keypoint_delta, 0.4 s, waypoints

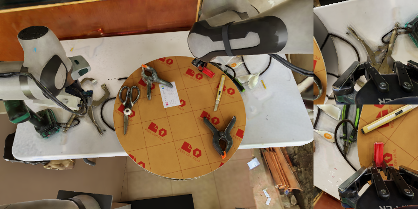R 148 658 457, 0 100 -2, -67 -1 -74, 21. L -325 689 315, -4 99 -12, -99 -2 12, 48. Camera 763, -4 91 41, 100 5 0

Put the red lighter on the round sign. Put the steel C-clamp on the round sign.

R503503488487499488515500519 L481516539486495495487495461
